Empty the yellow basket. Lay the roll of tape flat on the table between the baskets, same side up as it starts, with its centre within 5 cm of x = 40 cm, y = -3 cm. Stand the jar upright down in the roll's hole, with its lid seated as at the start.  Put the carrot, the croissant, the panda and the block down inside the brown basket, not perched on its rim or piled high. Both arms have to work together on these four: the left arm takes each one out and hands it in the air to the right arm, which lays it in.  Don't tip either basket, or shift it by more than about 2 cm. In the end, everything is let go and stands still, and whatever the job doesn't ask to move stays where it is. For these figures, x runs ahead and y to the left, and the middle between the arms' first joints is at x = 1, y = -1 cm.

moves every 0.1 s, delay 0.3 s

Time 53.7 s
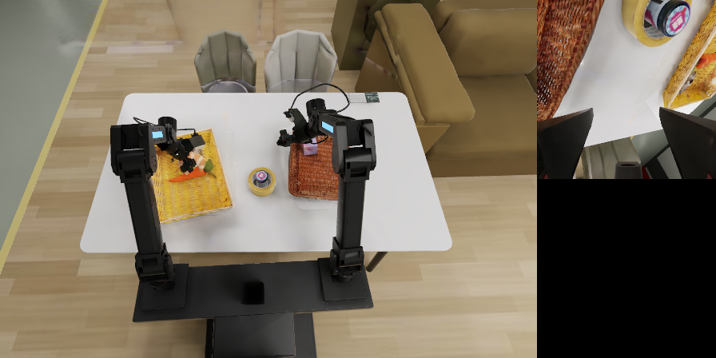C562 R514722405442578524423455455069 L423743399516596523450488586063

R475489490498492511500 L539480504515506489490
R474490490498492511500 L539480504516506489490
R474491489498491511500 L538478504516506489490
R474491489498491512500 L539478504516507489490
R475491489498492512500 L539477504516507489490
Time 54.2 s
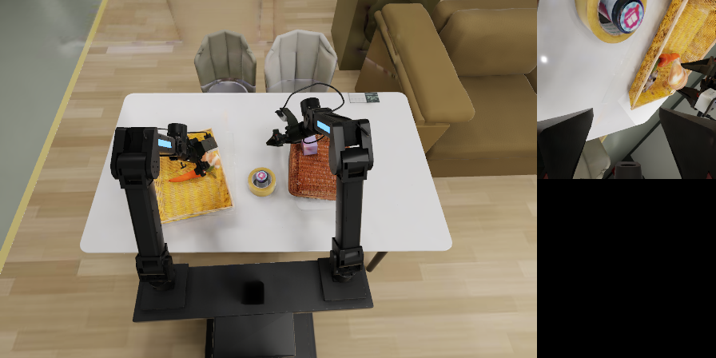C562 R503716400427567514437443447069 L441737398533586540457477587063

R476492490499493510500 L538478503515506490490
R477493492499494508500 L534479503514505490490
R483495495500495506500 L524482504511504492490
R487498497500497504500 L520483504510504493490
R490501498 L518485503509503494490
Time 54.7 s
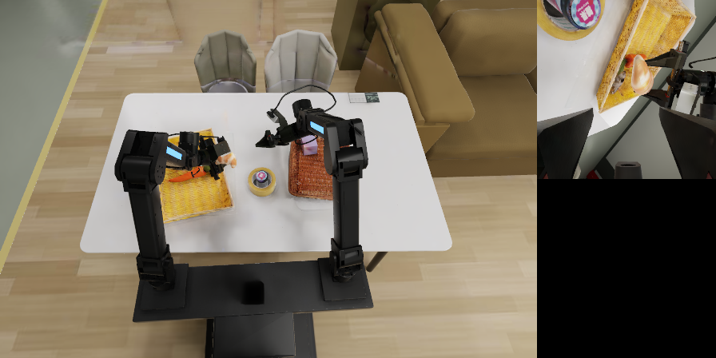C562 R492712395416555502454432443069 L458731398549570552462464585063

R490501499 L517487502508503494490
R492502498 L514488502506503494490
R494502498 L511490502505502495490
R495503499 L509492501504502496490
R495504499 L509492501504501497490
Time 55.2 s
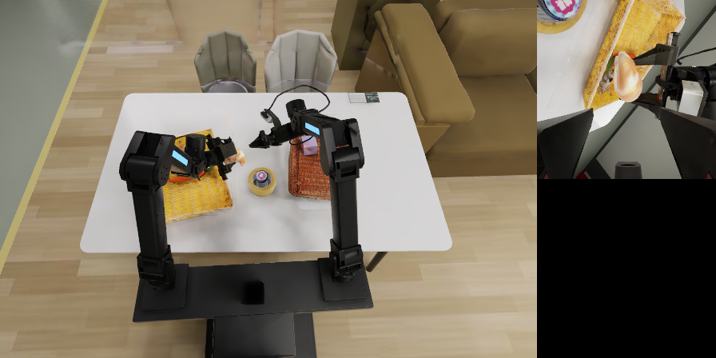C562 R487711394414551500459431441069 L466727398557559557463456582063

R495505499 L509492501504501497490
R495505499 L509492501504501497490
R496505500 L506493502503501497490
R497505500 L504494502502501498490
R499504500 L502495502
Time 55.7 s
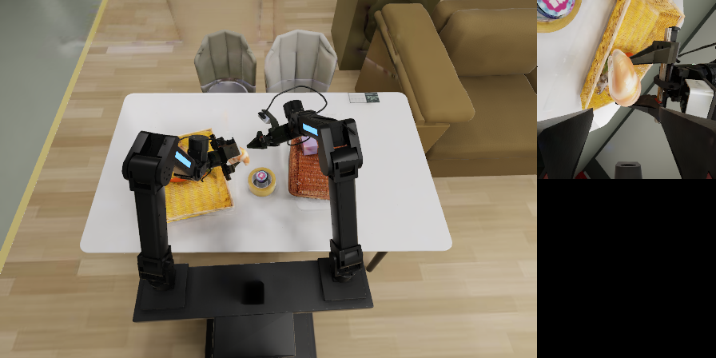C562 R485711393414551500459430441069 L470725398560555558464454581063

R499503500 L502495501
R499503500 L502496501
R499503500 L502496501
R499503500 L501496501
L500497501
L500498500
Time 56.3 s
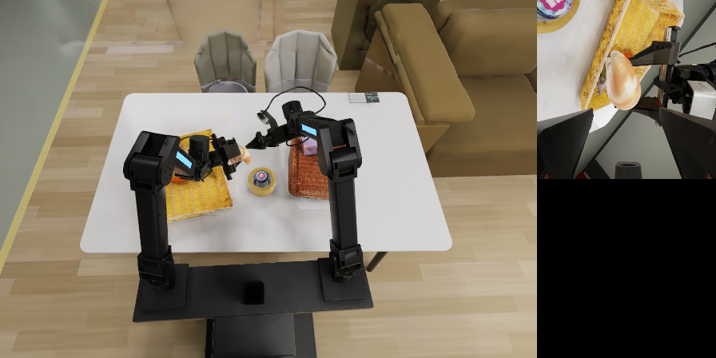C562 R484712393414551499459430441069 L471724398561553558464453581063

L500498500
hold
hold
hold
hold
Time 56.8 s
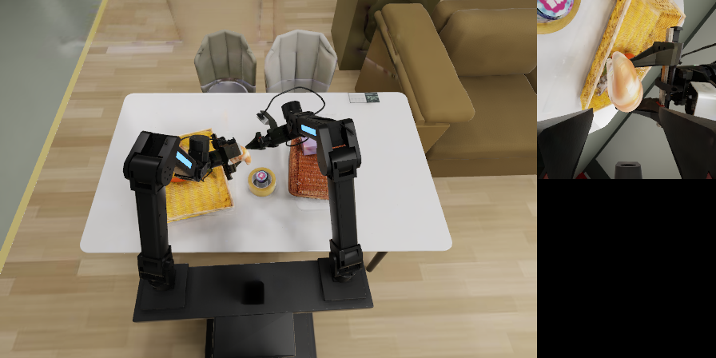C562 R484712393414551499459430441069 L472724398562552558464453580063

hold
R492505500
R484509500499500500500
R486508499
R489506501
R491505503
R489506502
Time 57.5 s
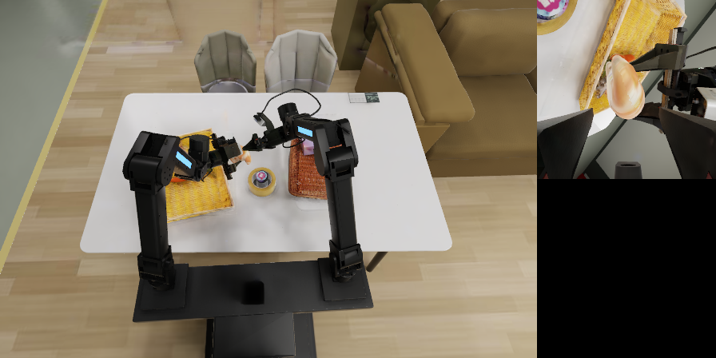C562 R480715393414551499459430442069 L472724398562552559464453580063

R490504502
R493503502
R494502503
R494502502
R493503502
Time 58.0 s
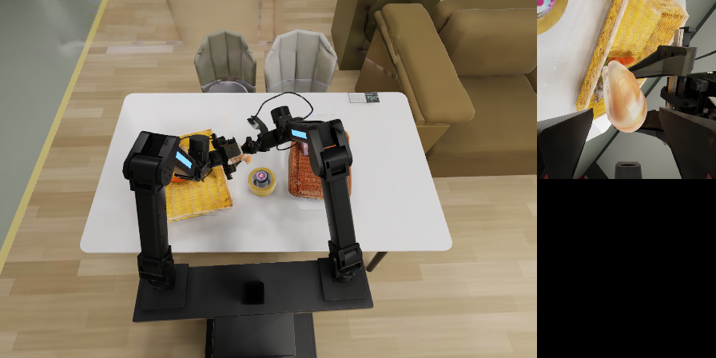C562 R476718392414551498459429442069 L472724398562552559464453580063

R494503502
R496501502
R498499502
R500498502
R500498502
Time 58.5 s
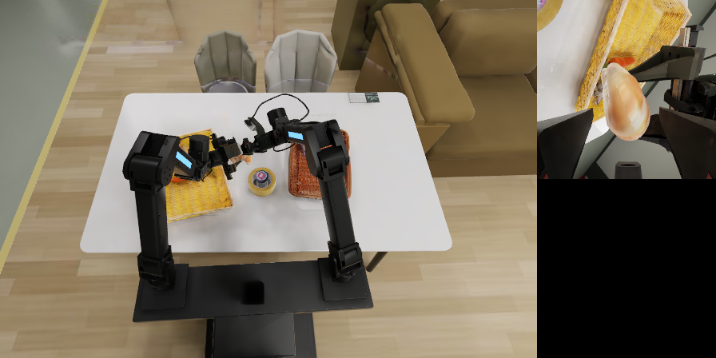C562 R473720392414551498459429443069 L472724398562552559464453580063

R500498502
R500498502
hold
R500500501500500500460
R500500501500500500460
R501500500499500500460
R501501499499500500463
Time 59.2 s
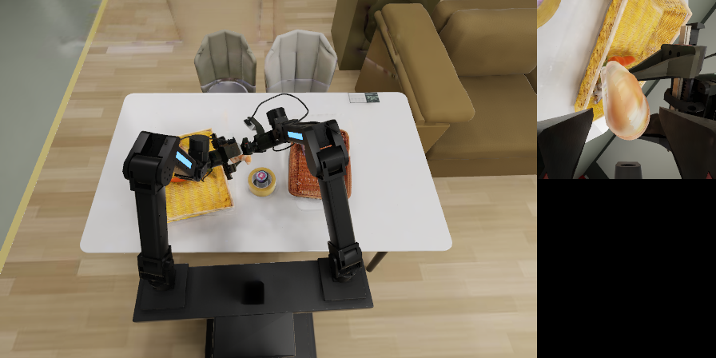C562 R473719393414551499459429442062 L472724398562552559464453580063

R501501499499500500465
R501501500499500500465
R501501500499500500465
hold
hold
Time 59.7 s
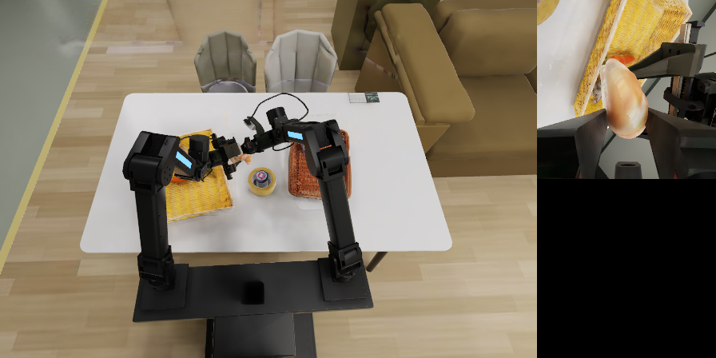C562 R472719393414551499459430442037 L472724398562552559464453580063

hold
hold
L500500501500500500520
L500500501500500500520
L500500501500500500516
R498498500
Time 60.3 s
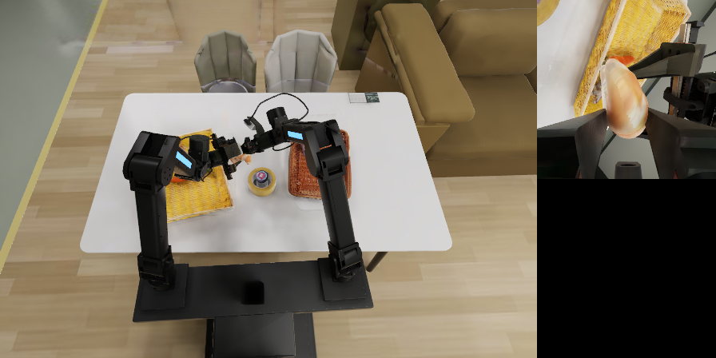C562 R473719393414551498459429442037 L472724398562552559464453580064

R498498500
R498498500
R498498500
R498498500 L498500498
R499498500 L497499497
R507500502502500498490 L488492491
R515501504504500496490 L480486486
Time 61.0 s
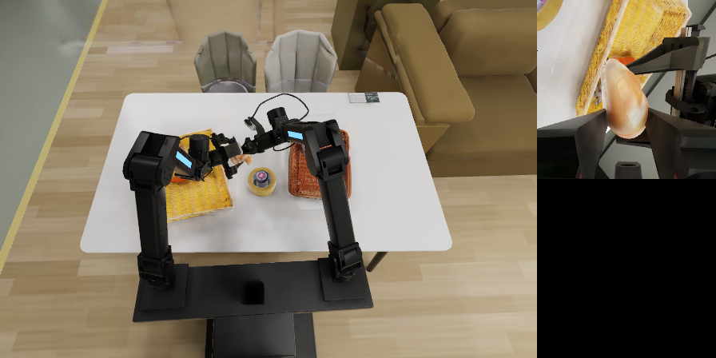C562 R473720393414551498459429443037 L472723398562552559464453580082

R527503506507500491490 L477489490500499499500
R535505507509500487490 L478495494499498499500
R538506507511500484490 L480501498496493499500
R539506507512500484490 L482503502494489498500
R538506507512499483490 L483505505491484497500
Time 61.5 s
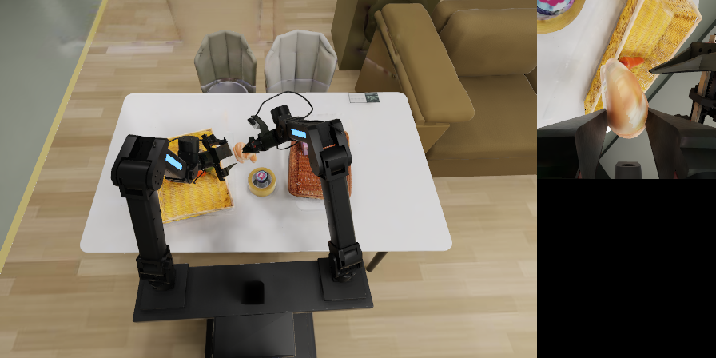C562 R479720395418557502454436439037 L464720394561552560462453580082

R538506507512499483490 L482507507489481497500
R538507506511499483490 L483508509489479497500
R539506507511500484490 L483509509489479497500
R539506508512500483490 L484510509489479497500
R538504509513500483490 L484512508488479497500
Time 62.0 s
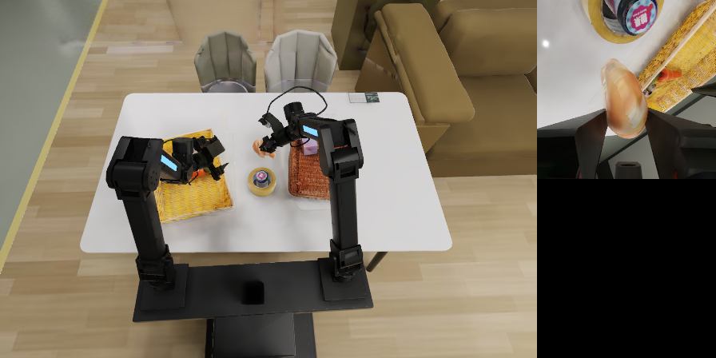C562 R496723399434574516441462429037 L456722395550557565445463575082

R538504510513499484490 L484513508488479497500
R538504510512499484490 L484513507488479497500
R539504510512500483490 L484513507489479497500
R538503509513500483490 L484513507489479497500
R538502510513500484490 L485513507489480497500
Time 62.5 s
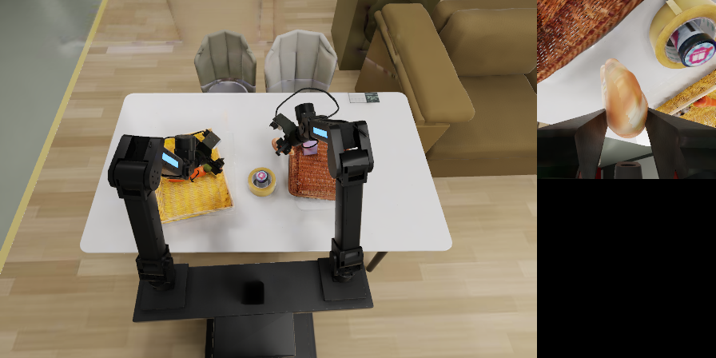C562 R513726403454583531435492425037 L448726399531567568422477558082

R539502511513500484490 L485513507489480497500
R538501511513499483490 L484513506488479497500
R538501511513499483490 L484513506488479497500
R538501511513500483490 L484513505489479497500
R539501511513500483490 L483514505489479498500
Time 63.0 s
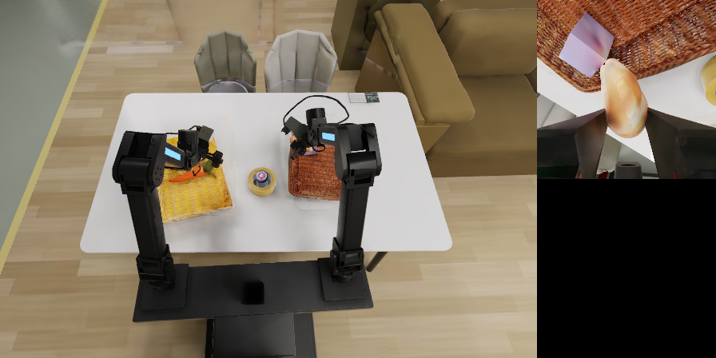C562 R531728408476584548437524426037 L441731403514577563407489534082

R538501511513500483490 L482514505488479498500
R537503511513500484490 L482513505488479498500
R535510510513500484490 L482513504488479498500
R534515509513500483490 L483514503488479498500
R527520508511500485490 L483515503488478498500
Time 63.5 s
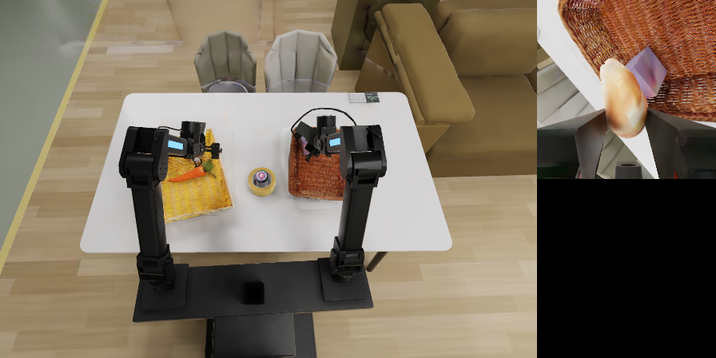C562 R548730413497576565447554434037 L435736407501586551400498505082

R522524507511500487490 L483515503488478498500
R513527505508500491490 L484515502489480499500
R508526503504500495490 L485514501491484500500
R504518502503500498490 L489511499493488500500
R504514502 L491510499495492501500
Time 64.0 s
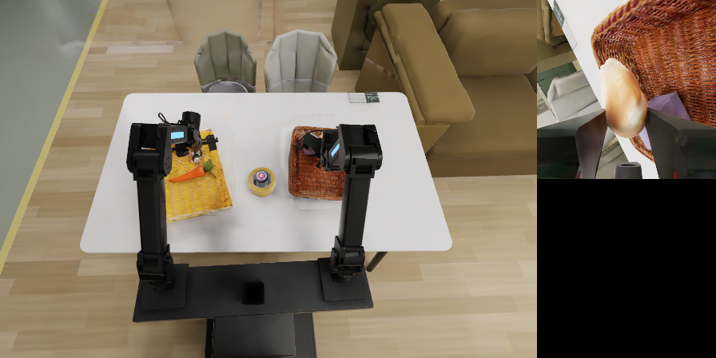C562 R561741416512563577462574445036 L428742410492594534403501474082

R503513501 L492509500497495501500
R502513500 L492509500498497501500
R501511500 L492508501498497501500
R501508500 L494506501
R501507500 L496507500
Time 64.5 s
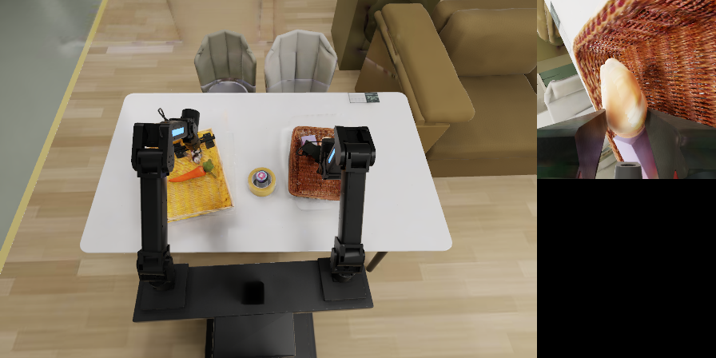C562 R562751417514560579464577447036 L425746411490596526408500461082

R501508500 L496509500
R501509499 L496510501
R501508499 L496509502
R502505499 L497507502
R502503500 L498504501
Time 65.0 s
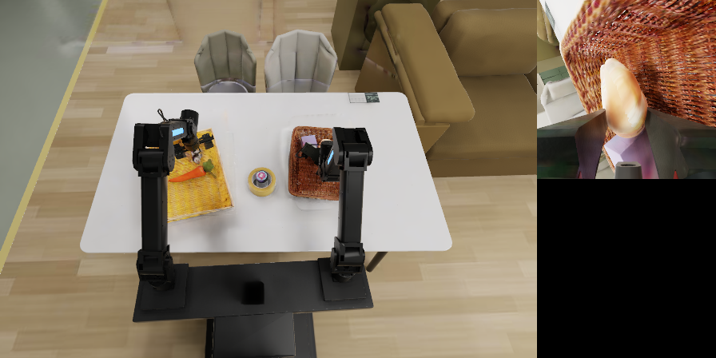C562 R562755417514560579464577447036 L424749411489596524409500459082

R501502499 L498503500
L498502500
R501501499 L498502500
R501501499 L498502500
R501502498 L498502500
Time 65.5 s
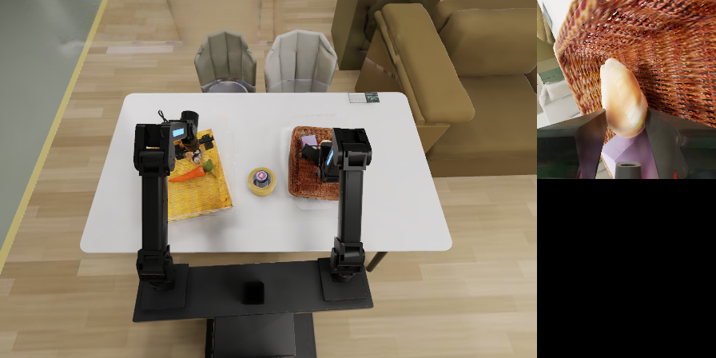C562 R562756417514560579464577448036 L424750412489596524409500459082

R501501498 L498502500
R500501499 L498501500
L498500500
hold
hold
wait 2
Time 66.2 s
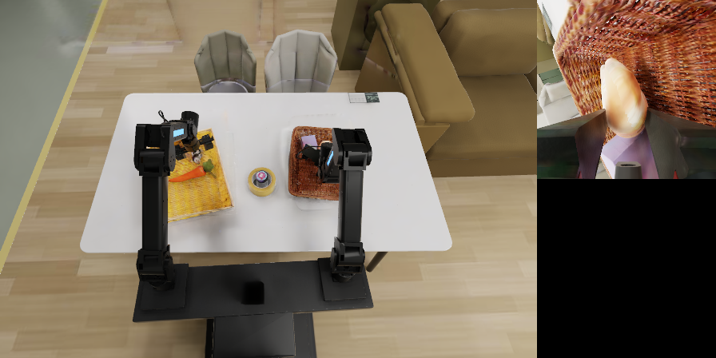C562 R562756417514560579464577448036 L423751412488596524409499459082

R500500500500500500518 L498510503500500501488
R500500500500500500518 L497520506500501501488
R499498499500500500514 L497525506500501500494
R499497497 L497524505
R497487487 L499514505
R495476479 L501508504
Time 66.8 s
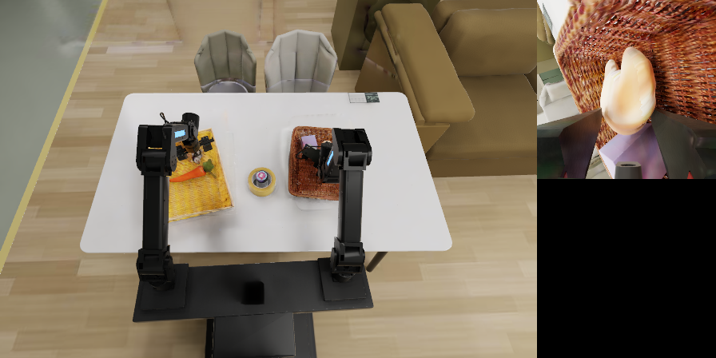C562 R562756417514560579464577448051 L422756413488596524409498459071

R495476483 L501503503
R498476491 L502502501
R500476493 L502501500
R500477495
R500482495
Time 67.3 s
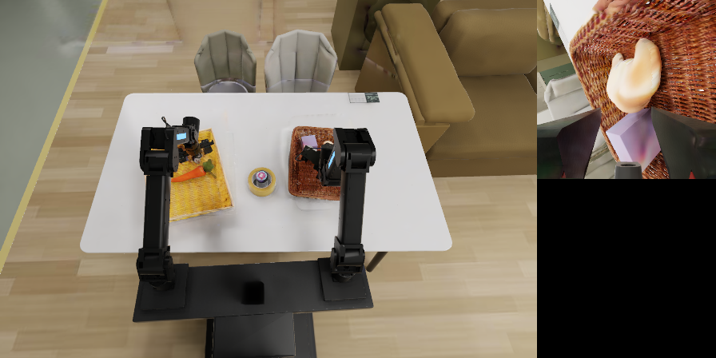C562 R561749411513560579464577447052 L421761415487596524409498459071

R500488494
R500491495
R500492496
R500492497
R501493498
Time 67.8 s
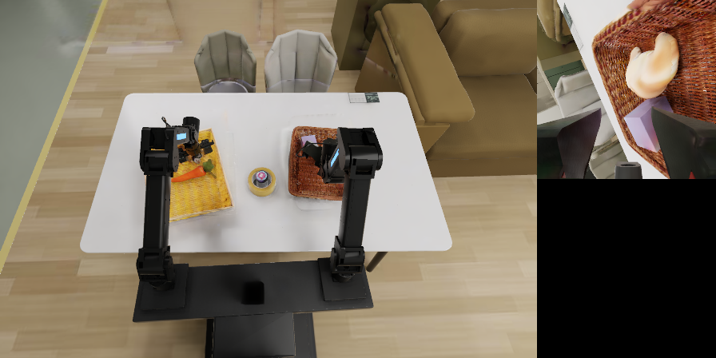C562 R561739409513559580464578448052 L421761415488596524409499459071

R501493498
R501493498
R501495498
R501498497
R501500497
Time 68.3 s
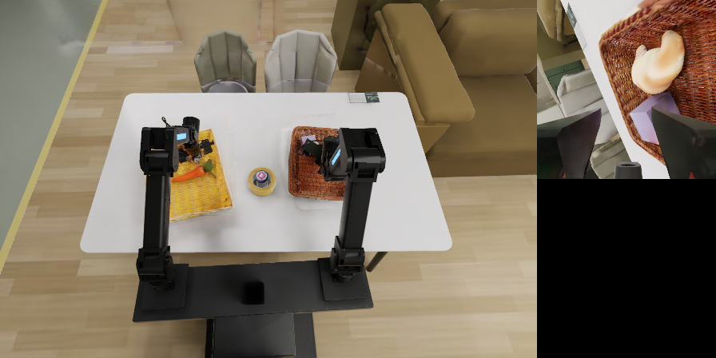C562 R560735409513559579464578448052 L422761415488596524409499459071

hold
hold
hold
hold
hold
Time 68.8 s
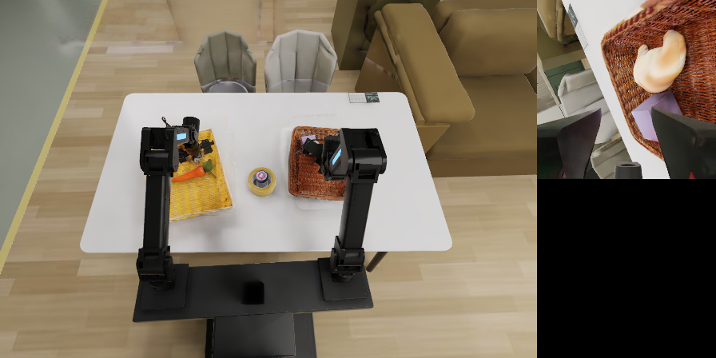C562 R560735409513560579464577448052 L422761415488596524409499459071

hold
hold
R497500500498501502500 L500500500500500500460
R495499501497502503500 L500500500500500500460
R492498501494504508500 L500500500500500500460
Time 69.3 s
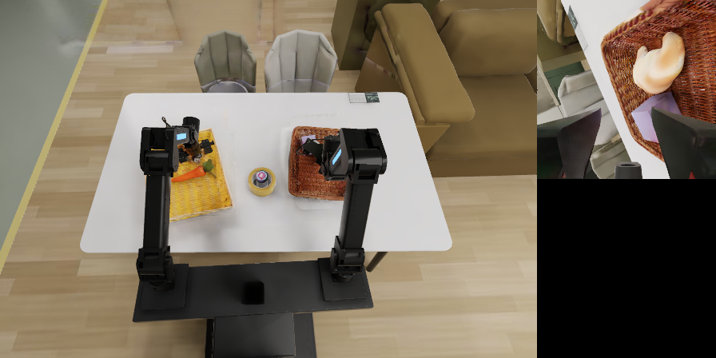C562 R561735408514560579464577448052 L422761415488596524409499459071

R489497501491506511500 L500500500500500501460
R487498500489507514500 L500500500500500501460
R485500498487507516500 L499499500500500501460
R485501497487508517500 L499492500
R484500497487508517500 L499484500
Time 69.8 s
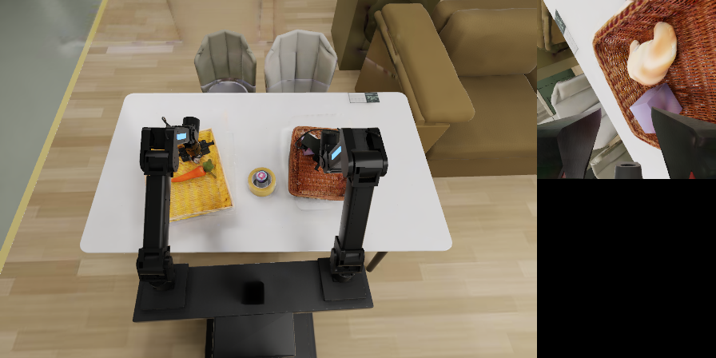C562 R557733409512568573454569444052 L422761415488596524409499459047

R484500498488507516500 L502471499
R486499498488506515500 L505460502501500500490
R488500498490505512500 L506463503
R488501497490505512500 L514469499501502497490
R487501497489506513500 L523473495501504495490
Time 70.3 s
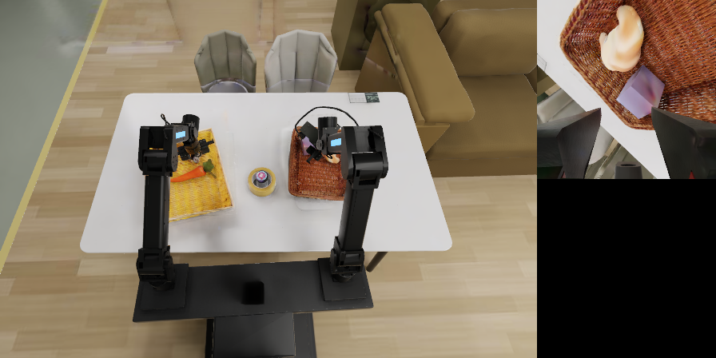C562 R551731409503582557433544440052 L422756414488597523408498460047

R489501498491504511500 L523478497501504494490
R488501497490505512500 L526483498502506492490
R486500498489506514500 L527487496502508490490
R485498498488507517500 L533489497502510488490
R485498498487508517500 L537488499504511488490
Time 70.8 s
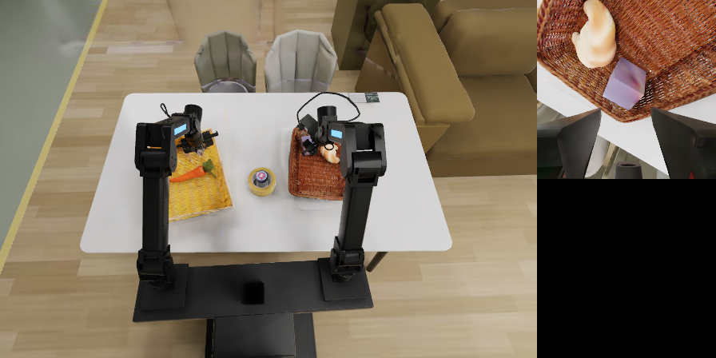C562 R545729408492589545422522442052 L430743413495597524406504465047

R485499497486508517500 L537489498504511488490
R484498497486508517500 L536489498503511488490
R484498496486507517500 L535488499503511487490
R484498497486507517500 L535488498503511487490
R484497497486508517500 L536488498504511487490
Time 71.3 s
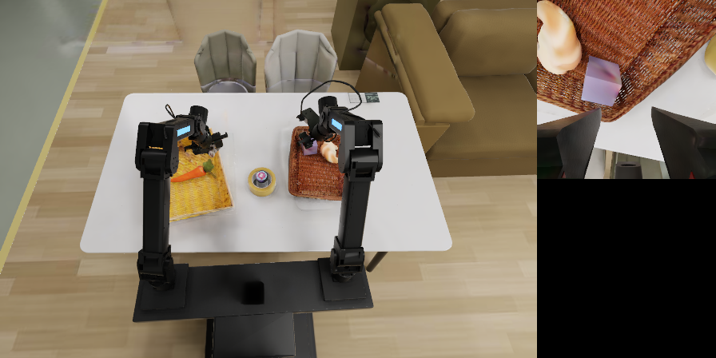C562 R538727409475592529413493450052 L445741410515596525404520479047

R484497497486508517500 L537488497504511487490
R484497497486507517500 L537488497504511487490
R484497497487507517500 L537487497504511487490
R484496497487508517500 L537487498503512487490
R484496498487508518500 L537488497503512487490
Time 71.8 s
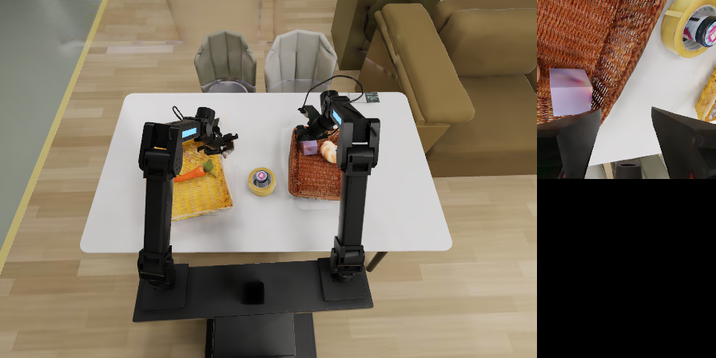C562 R531725409456588515414462467052 L461739408536590523408539495047

R484495499487507518500 L536491495503512487490
R485496498486507517500 L536492493502512487490
R484496498486507517500 L536491494502511486490
R484496498487508517500 L537490495503511486490
R486497499488507516500 L535490495503511487490
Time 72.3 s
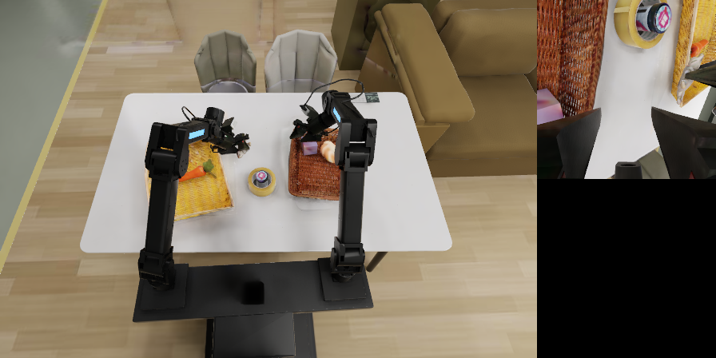C562 R524722409436577504424437488052 L477736406556581518417555511047

R488497500490506514500 L532490495503511488490
R491498500493504510500 L524491497502508490490
R493498500495503507500 L519493497502507491490
R494499500497502505500 L517493498502507492490
R494500500498501504500 L516493498502506493490
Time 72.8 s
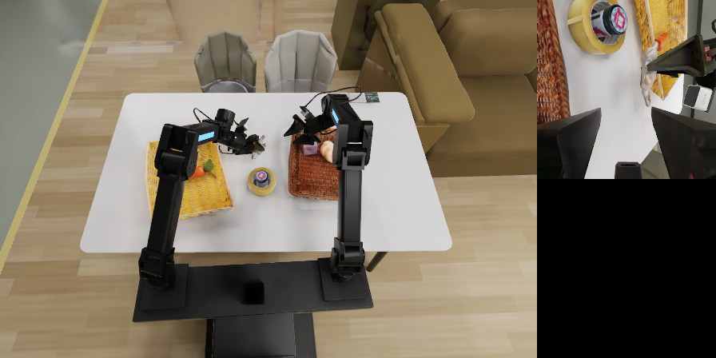C562 R518721409421561499439421509052 L492734404571570510431568524047

R494501500499500504500 L513493497501506493490
R496501500499500503500 L509495498501504495490
R495502500 L508495498501503496490
R493503500 L509495498501503496490
R491504500 L510494498501504495490
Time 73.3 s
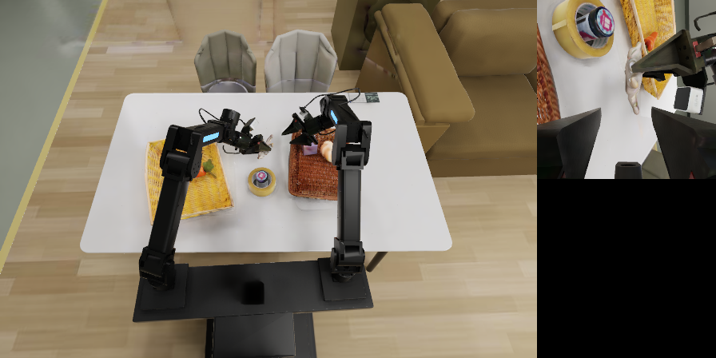C562 R516720409418557499443419515052 L498733403577563505439573530047

R491504500 L510494498501504495490
R495502501 L507495499501503496490
R498500501 L505496499501502497490
L503496499
L502496499
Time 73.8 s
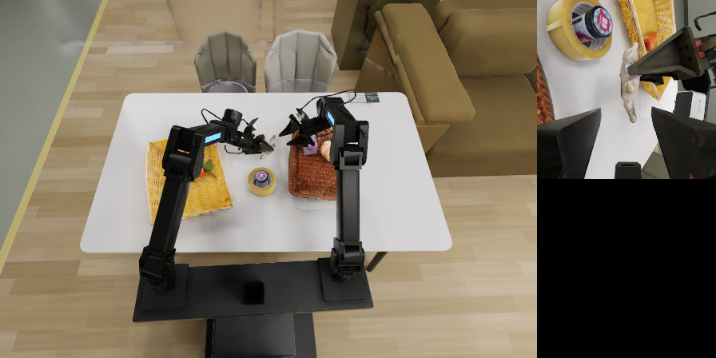C562 R513722409418557499444419516052 L501733403580560503442575532047

L502495500
L503494500
L502495501
L501497500
L501498500
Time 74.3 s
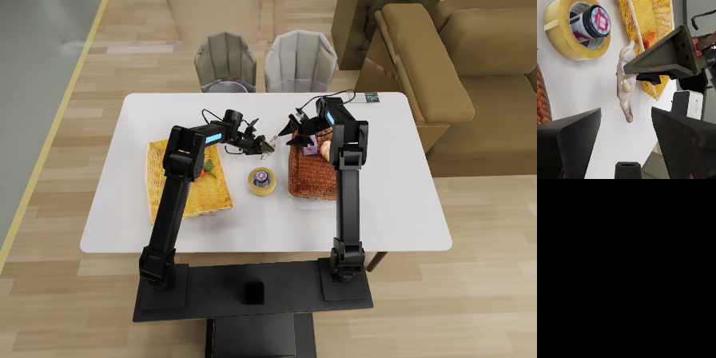C562 R513721410417556499444418515052 L501733403580560502443575532047

hold
hold
R491507500
R484512500
R485510500
R486509500
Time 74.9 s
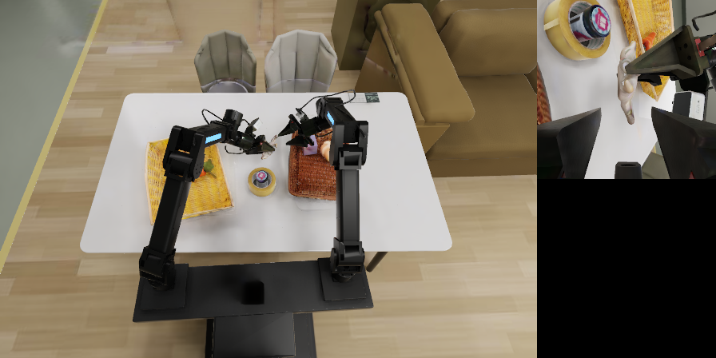C562 R513722410417556499445418515052 L502732403581559502444576533047

R488509501
R488509501
R488508500
R492507500
R493506501
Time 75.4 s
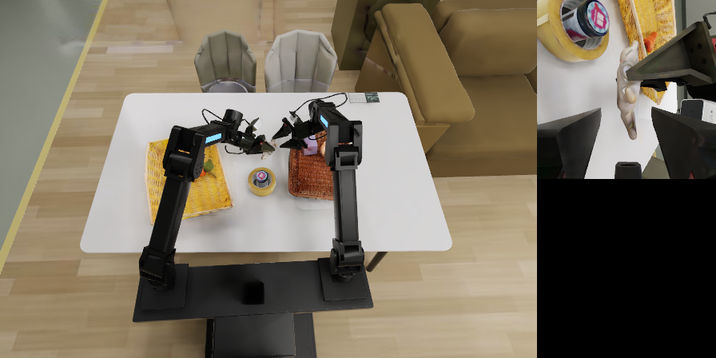C562 R506726409417556499445418514052 L502732403581559502444576533047

R493506501499500500500
R493507500
R493506500
R494503501
R496502501
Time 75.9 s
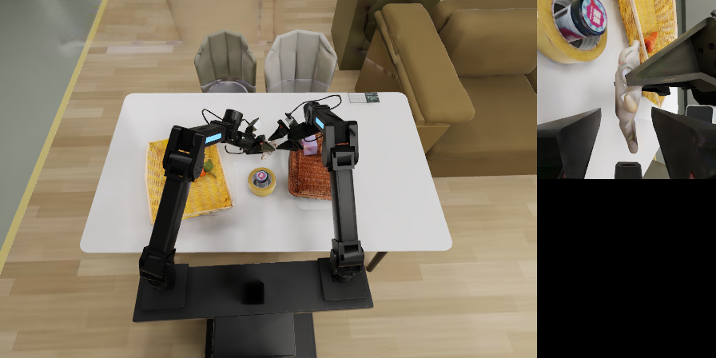C562 R503729409417555498445418515052 L502732403581559502444576533047

R498501500
hold
hold
hold
R499501500500500500460
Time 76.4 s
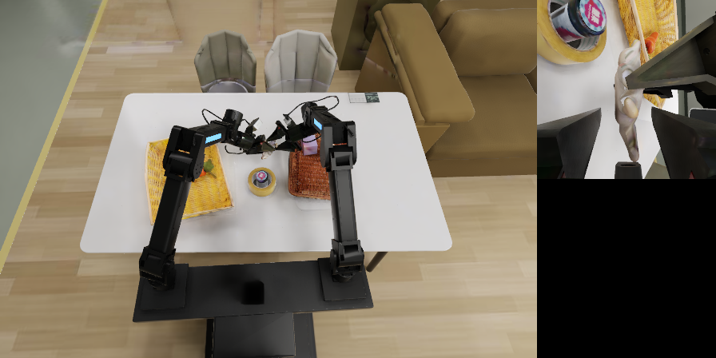C562 R501730409417555498445418515052 L502732403581559502444576533047

R499501500500500500460
R500500500500500500462
R500501500500500500476
R500501500500500500476
R500501500500500500476
hold
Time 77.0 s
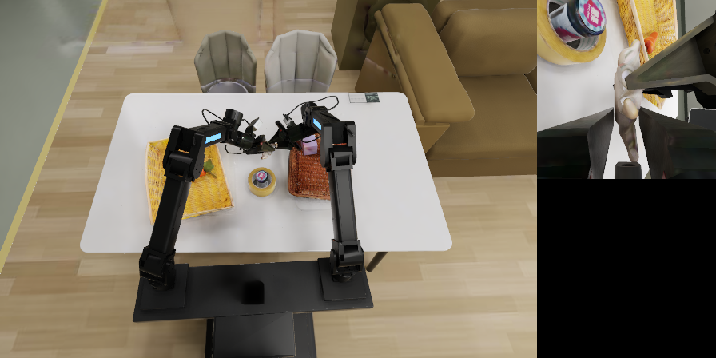C562 R501730409417555498445418515025 L502732403581559502444576533047

hold
hold
hold
L500500500500500500520
L500500500500500500520
L500500500500500500516
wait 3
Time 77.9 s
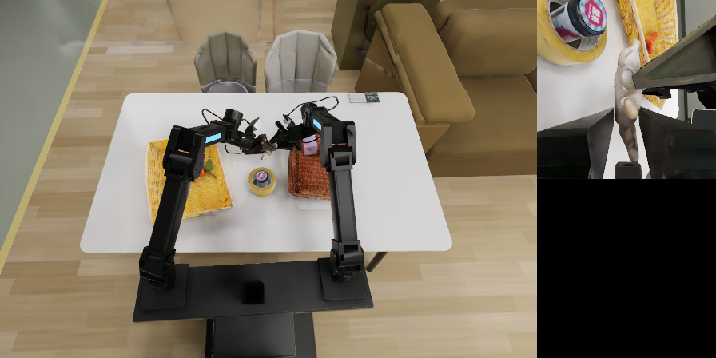C562 R501730409417555498445418515025 L502732403581558502445576534064

hold
L498500500
L496499500
R503499499500500499490 L485492500
R505500498500500498490 L474487501
R512501496500500496490 L470488501499498500500
R517502495500499494490 L472493498497497500500
R521503494500499492490 L476498495494493501500
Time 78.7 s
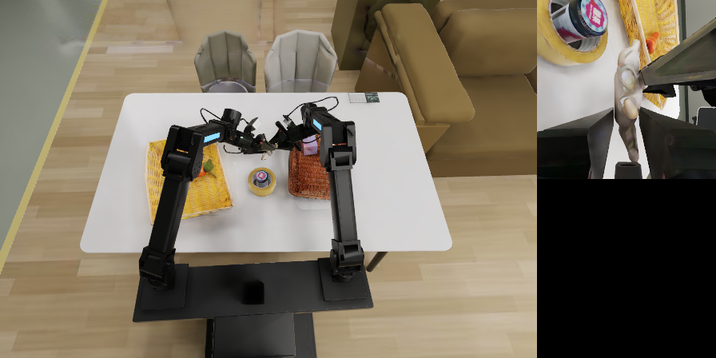C562 R501731409417556498445418515025 L499730402581559502444576534065

R522504493499498491490 L477499496491490501500
R522503493499498491490 L476500499490485502500
R522503492499498491490 L474503501488482503500
R522503492500499491490 L475505501488481503500
R522503492499499491490 L475505501488481503500
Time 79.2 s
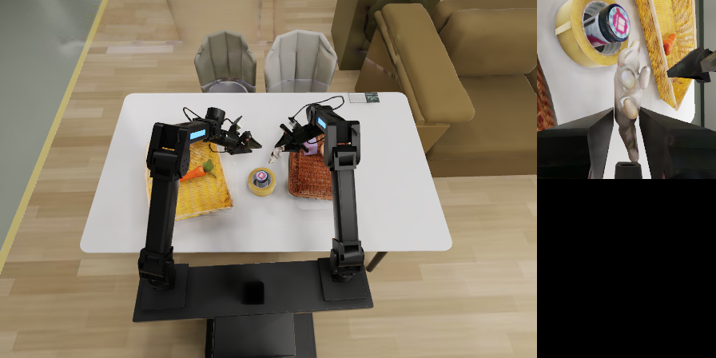C562 R509733406424564496436425516025 L487727401580560506441578522065

R522504493499498491490 L475506501487481503500
R522504492499498492490 L474506501487481503500
R522502492499498492490 L474507500487480503500
R522502492499498491490 L474507500488480503500
R522503492499498491490 L475506500488480503500
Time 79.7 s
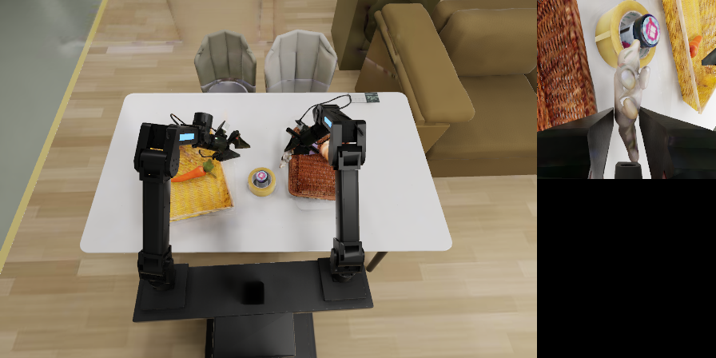C562 R518735403433574493426435516025 L476729399575565515436576490065

R522504491498499491490 L474506500487481503500
R523504491498499491490 L473507500487481503500
R523503491498498491490 L473508498487480504500
R522503492499498491490 L473508497486480504500
R522503491499498491490 L474507498487480503500
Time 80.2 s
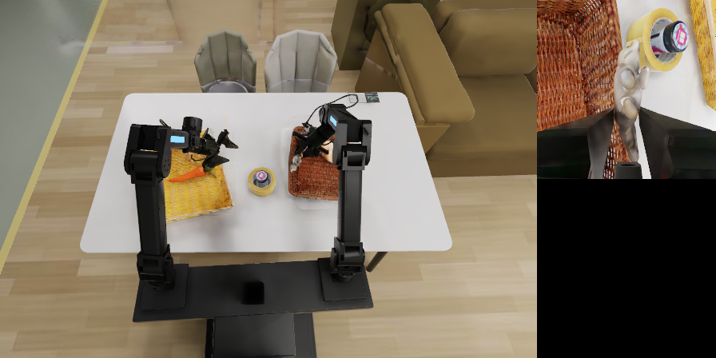C562 R528737400444583491417446515025 L465731397567571523441569457065

R522503491499499491490 L473508497487480503500
R523503492498499491490 L473508497486480504500
R523503493499498491490 L473508497486480504500
R523503492498498491490 L472508496486480503500
R523503491498498491490 L472508495486480503500
